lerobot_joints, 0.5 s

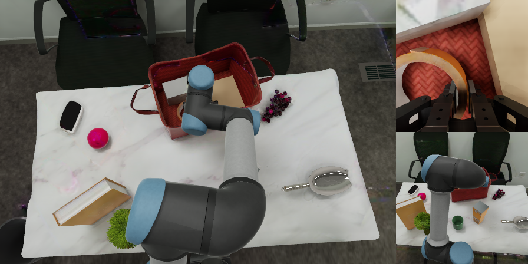R joints -196 -63 106 -133 -90 -11, 596 -31 42, 0 0 -100, -8 -100 0, 11. Camera 205 34 1104, 28 -4 -96, -12 -99 1
{"j1.pos": -195.9, "j2.pos": -63.2, "j3.pos": 105.8, "j4.pos": -132.8, "j5.pos": -90.1, "j6.pos": -11.3, "grip.pos": 13}

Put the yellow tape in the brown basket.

{"j1.pos": -195.9, "j2.pos": -63.1, "j3.pos": 105.8, "j4.pos": -132.8, "j5.pos": -90.1, "j6.pos": -11.3, "grip.pos": 38}
